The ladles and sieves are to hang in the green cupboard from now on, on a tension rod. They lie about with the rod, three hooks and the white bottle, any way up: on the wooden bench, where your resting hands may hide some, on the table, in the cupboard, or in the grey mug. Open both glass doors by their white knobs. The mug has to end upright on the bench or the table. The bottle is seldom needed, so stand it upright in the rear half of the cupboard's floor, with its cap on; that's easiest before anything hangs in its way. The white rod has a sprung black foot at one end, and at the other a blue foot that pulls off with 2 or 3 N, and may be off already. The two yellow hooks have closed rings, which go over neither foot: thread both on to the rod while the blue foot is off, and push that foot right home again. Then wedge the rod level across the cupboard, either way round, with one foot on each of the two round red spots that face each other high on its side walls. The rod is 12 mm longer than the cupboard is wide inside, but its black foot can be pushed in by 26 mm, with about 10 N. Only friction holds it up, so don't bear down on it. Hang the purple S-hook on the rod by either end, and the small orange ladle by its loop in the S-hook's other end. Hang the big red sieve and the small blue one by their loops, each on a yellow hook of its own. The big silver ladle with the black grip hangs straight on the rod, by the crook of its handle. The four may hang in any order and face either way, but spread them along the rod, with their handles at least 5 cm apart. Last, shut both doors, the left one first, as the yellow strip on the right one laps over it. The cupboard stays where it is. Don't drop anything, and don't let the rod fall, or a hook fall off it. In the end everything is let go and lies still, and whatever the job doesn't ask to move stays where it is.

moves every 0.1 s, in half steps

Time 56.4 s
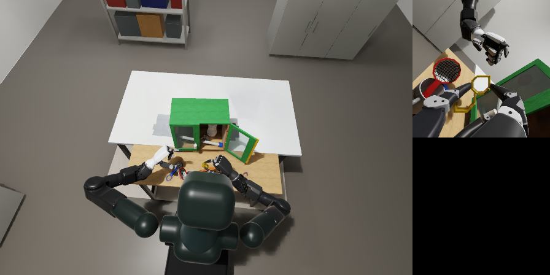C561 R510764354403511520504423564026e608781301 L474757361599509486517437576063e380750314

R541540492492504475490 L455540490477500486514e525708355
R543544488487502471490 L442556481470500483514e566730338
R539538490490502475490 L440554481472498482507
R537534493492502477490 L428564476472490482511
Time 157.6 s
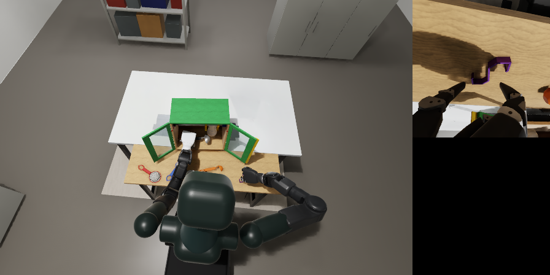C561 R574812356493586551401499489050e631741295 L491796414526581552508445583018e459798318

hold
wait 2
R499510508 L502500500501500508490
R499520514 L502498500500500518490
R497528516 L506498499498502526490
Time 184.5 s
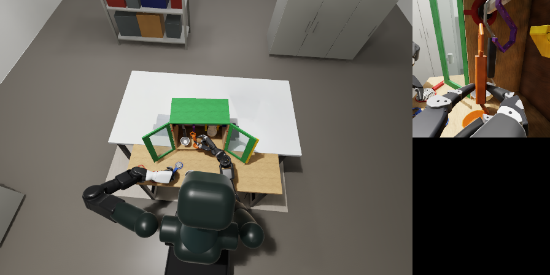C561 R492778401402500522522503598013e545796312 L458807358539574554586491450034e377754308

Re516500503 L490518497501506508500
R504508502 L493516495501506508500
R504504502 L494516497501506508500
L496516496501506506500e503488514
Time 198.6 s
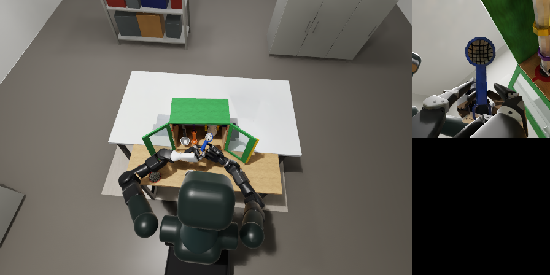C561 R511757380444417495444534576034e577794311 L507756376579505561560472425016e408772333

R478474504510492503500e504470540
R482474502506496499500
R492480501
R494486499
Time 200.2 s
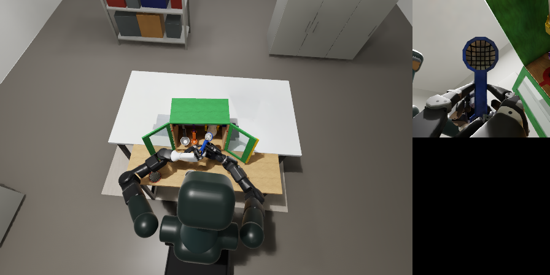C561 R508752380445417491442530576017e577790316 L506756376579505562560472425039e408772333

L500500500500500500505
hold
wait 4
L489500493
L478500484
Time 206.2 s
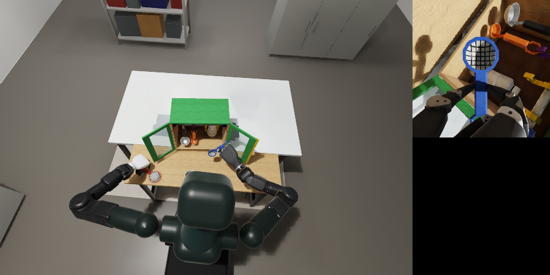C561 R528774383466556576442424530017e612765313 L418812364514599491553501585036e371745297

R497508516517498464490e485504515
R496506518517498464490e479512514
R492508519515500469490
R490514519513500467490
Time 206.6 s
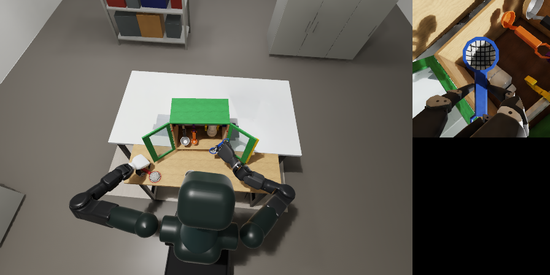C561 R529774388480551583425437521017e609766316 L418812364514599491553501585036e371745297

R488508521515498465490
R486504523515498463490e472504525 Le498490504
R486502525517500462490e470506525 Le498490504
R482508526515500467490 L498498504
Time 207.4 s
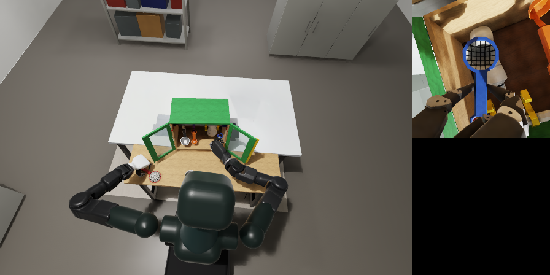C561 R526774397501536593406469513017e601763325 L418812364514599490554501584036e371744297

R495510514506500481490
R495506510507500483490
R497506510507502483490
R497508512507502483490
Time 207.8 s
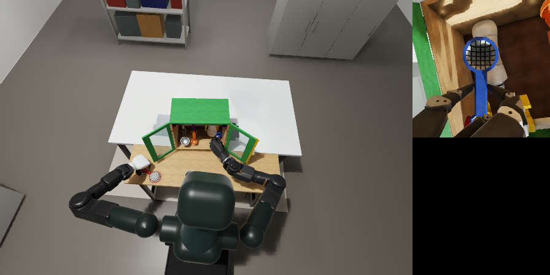C561 R525774400505529595403478512017e599762328 L418812364514598490554501584036e371744297

R497508512507502485490
R499508506503500490490
R498510500
R500508500
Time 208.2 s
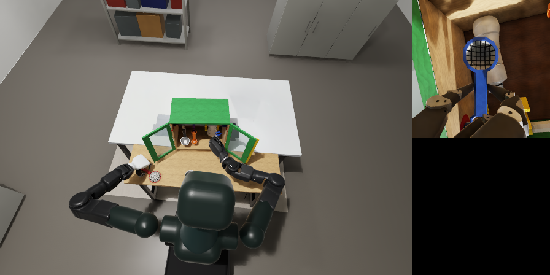C561 R525773401507526596403482513017e597762329 L418812364514598490554501584036e371744297

R502508500
R502510498
R500510498
R502508498
R502504500
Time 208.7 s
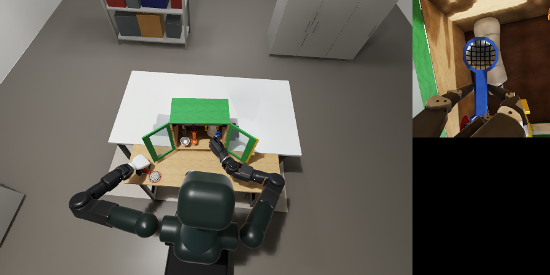C561 R525774401507527596402483512017e597761329 L418812364514598490554501584036e371744297

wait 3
R498500504498506500490 L502512500
R499500508496514498490 L504524498
R495500512498510498490 L506534495
R489498515 L507536493
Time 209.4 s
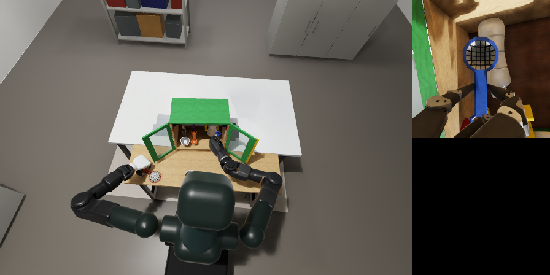C561 R525775403514528595403485518017e595762330 L419815364514599491553500585036e371746298

R495500516 L505532493
R497502516 L503526494
R495504514 L502516496500500500467
R495506514 L500510496500500500467
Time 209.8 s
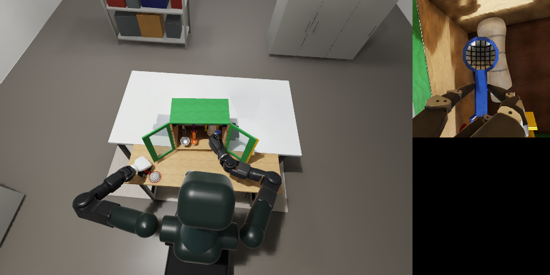C561 R526776406514528595403486519017e594761331 L419819364515598491553500585016e372749298

R495506514 L500506498500500500489
R495506514 L500504498500500500489
R497506510 L500504498498500500489
R497506506 L500504498
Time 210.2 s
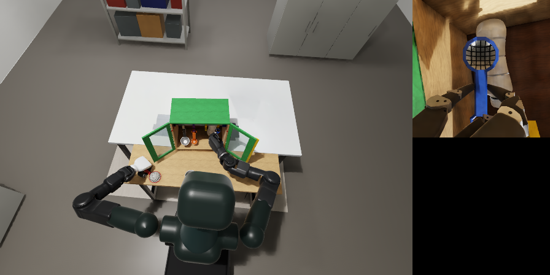C561 R525778409514529595403486519017e592762332 L419819364515598491553499585016e372749298

R496506504 L500504498
R496508504 L500504498
R496508502 L500492498
R496508502 L500484498
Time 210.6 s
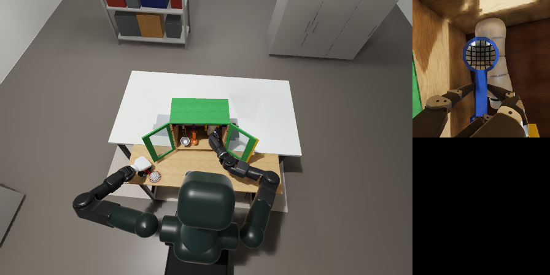C561 R525778410514528595403486518017e592762332 L419819364515598491553500585016e372749298

R496506500 L498482498
R498504500 L498480500
L498480500
L500478500
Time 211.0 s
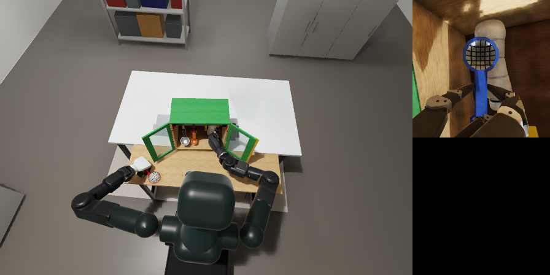C561 R525779410514528595403486518017e591762332 L419817362515598489553501585016e371747297

L500478502
L500476504
L500480504
L500486504
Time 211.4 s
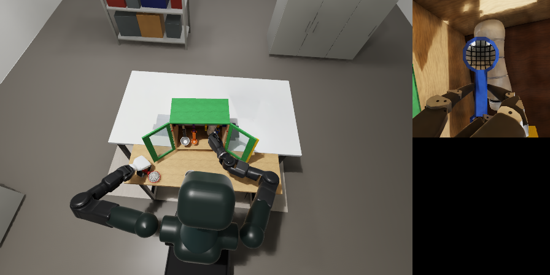C561 R525779410514528595403485518017e591763332 L419814363515598490553501585016e371746297

L500492502
L500494502
L500494502
L500494502
L500496502
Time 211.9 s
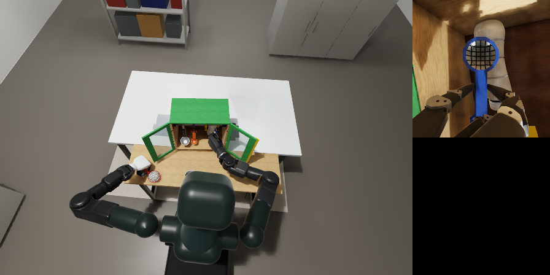C561 R525779410514528595403485518017e591763332 L419814363515598490553501585016e371745297

hold
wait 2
R506502495495500492490 L509488489509504505490
R512502495492500483490 L516476480515508509490
R516500495490500479490 L536466473521516510490
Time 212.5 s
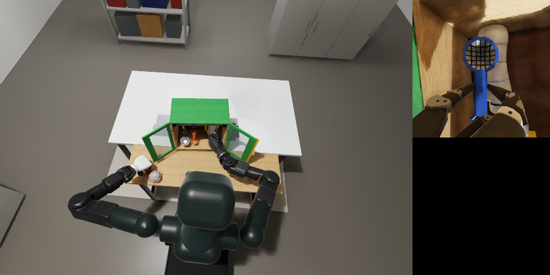C561 R525780409515530594402492519017e592761332 L422809362510599497556497583016e370743296

R518494494490500479490 L546464470525520510490
R512494497495500486527 L560466471527524508490
R506494501499500494527 L562470476527524510490
R504496502500502498515e503476508 L565476486527522510490
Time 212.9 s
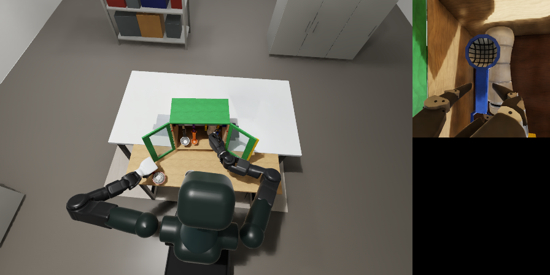C561 R526780408517533593402499519031e592757334 L431802359502598518569486571016e370744295

R506498499500502498505e503474510 L570482494527520508490e517562507
R503488490 L573484508527518510490e526584516
R500482478 L578484517529518507490
R494484456498500500495 L580486523529518505490
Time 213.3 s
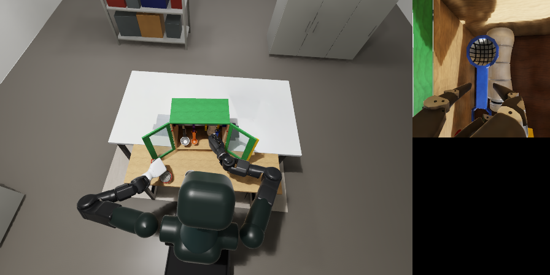C561 R526779405519532593402500520032e593755334 L444798361495592538579480559016e375757298

R493484444496500500495 L579484529527516508490
R494486454 L560488523518512504490e541562530
R513492465491504511500 L562484525518512502490e543556530
R531496465484508520500e535486485 L563482533525510506490
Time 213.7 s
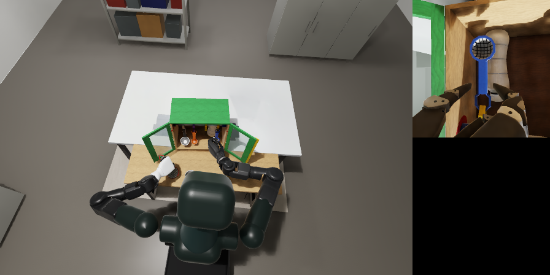C561 R526775396517537591402496520032e595754333 L455795367494585553584476548016e382768305

R538494473487510517500e537484483 L561484529521512506490
R547494470485510515500 L563484527519512506490
R553494463482510520500 L563478533525512508490
R553492467485510517500 L561482529521512506490
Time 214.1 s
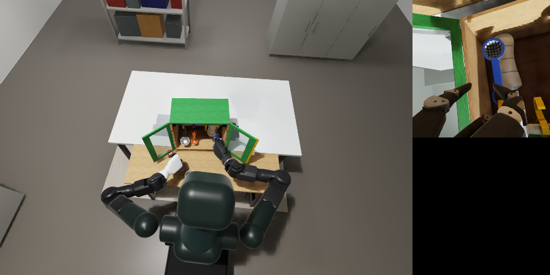C561 R533773390516548586405485526032e603752329 L466791373494575566589474538016e391774313

R559494465485508517494 L558484525519512506490
R564492456481508518494 L557480529521512508490
R568490456483510518500 L557480527521514508490
R568488456485508515500 L557480527521514510490
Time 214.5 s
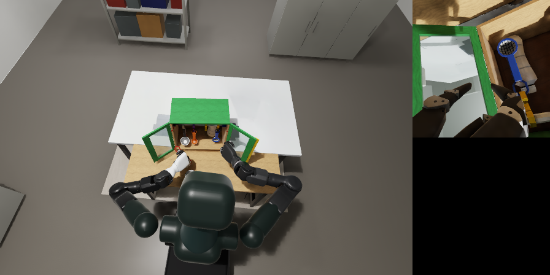C561 R542770382511559580409475532028e613748321 L475787378494564576593475528016e398776320

R568492452481506514500 L556480525521512510490
R574488451481508514500 L560478525521514508490
R554492471491506507500 L543488514512510505490e523488534
R556492471489508507493e539478444 L542488516513508507490e523482536
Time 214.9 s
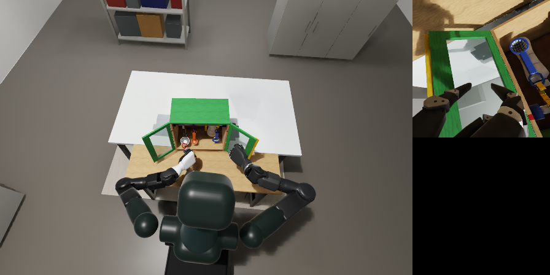C561 R552767375507567574412470536026e624742309 L485784382497555583596478518016e405776326

R556494457479506514493e544470432 L548480526521510512490
R562490456479506514500 L551478530521512512490
R567492462477510512500 L559478529521514514490
R565490466475512514500 L563478535526512516490
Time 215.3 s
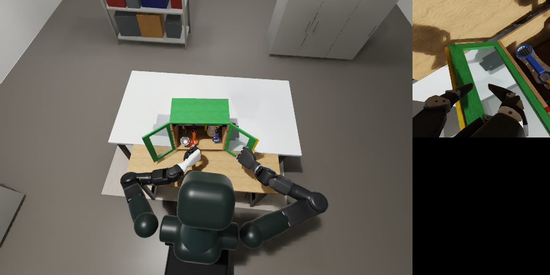C561 R560764366498578562417464542021e630736298 L493780389497541591598484510016e411773333

R556492477483512510500 L557482527519510512490
R553492485483514510494 L557486529517510515490e540466547
R545494482477514516494 L560482539522512518490e545456550
R541492490483514514500 L553478535519510514490
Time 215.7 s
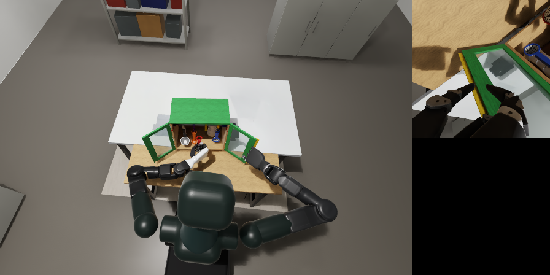C561 R568762363494585552424462552016e634729289 L503778395499530596600494503016e419769341

R544492494481516516500 L550480538515506513490
R543492492476518522500 L552488542514506517490
R548490500476520522500 L535492527509504513490
R546492502476520524500 L519494506504502504490e514474517
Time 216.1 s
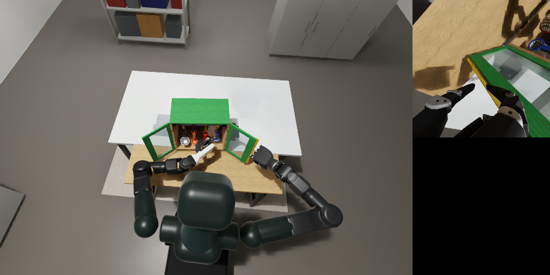C561 R574760362484590540436460565016e635725284 L510776402499523597600501501016e425765346

R541492506478520526495 L508500497e503478512
R539494509478520526495
R535498511476520526500
R533500513476518526500
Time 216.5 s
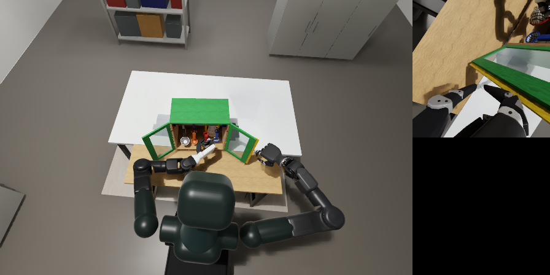C561 R580757364470591529453459578009e635724283 L511776401500522598600502499016e426762347

R529502515476516528500
R526504518477516530500
R520508520477514530500 Le501486506
R516510521477512530500 Le501486506
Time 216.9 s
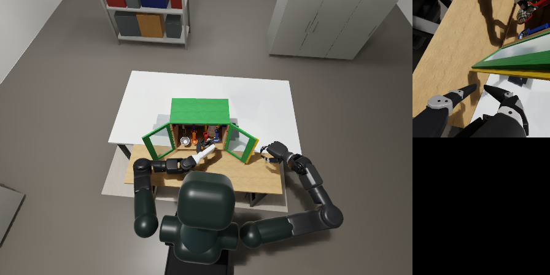C561 R585756368453586521469462587009e635726284 L511776401500522598600502499016e426762347

R512512523477510530500
R508514525477510532500e493544529
R502516528477508534500e489552533
R497520528477506536500
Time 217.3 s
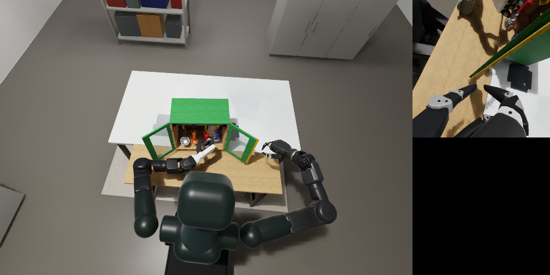C561 R587756373436575513482469593009e633733290 L511775401500522598600502499016e426761348

R493524531477504534500
R489522533477504534500
R479520538477500536500
R473518539479498536500e463560560
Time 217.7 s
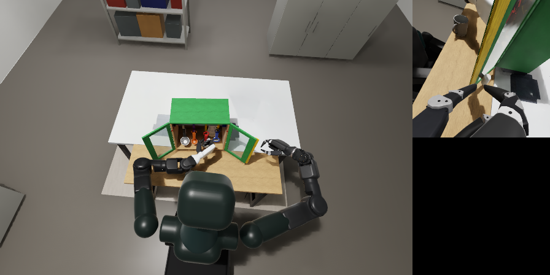C561 R586760379420560505491480598009e630741298 L511775401500522598600502499016e426761348

R467516537483498530500e461556558
R465516533484498526500
R470516525486496521500
R476506518489496515500
